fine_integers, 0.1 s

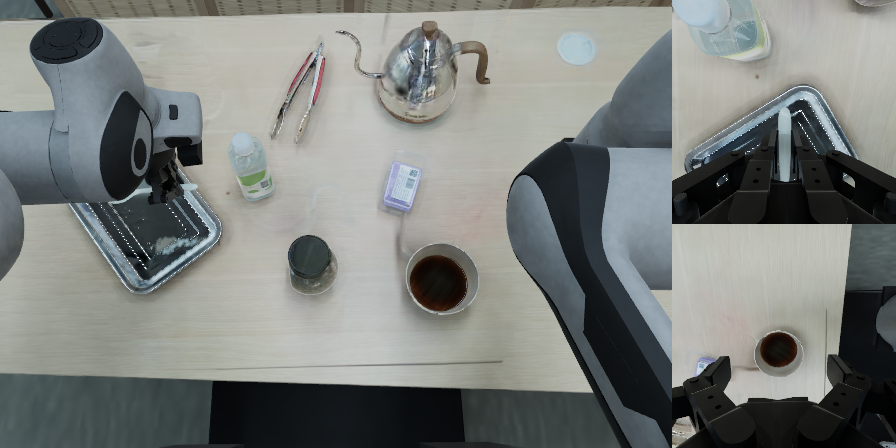R 329 -267 298, -1 -1 -100, -100 2 1, 85. L 458 235 145, -2 -3 -100, -99 -12 2, 11. Camera 120 -10 894, 34 0 -94, -1 -100 0
32857,-26695,29791,21902,-22283,-45,8489,45842,23523,14493,23205,-20642,126,1127

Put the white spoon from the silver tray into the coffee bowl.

32900,-28992,29788,22015,-22128,10,8489,43778,20085,17245,22034,-21059,534,0
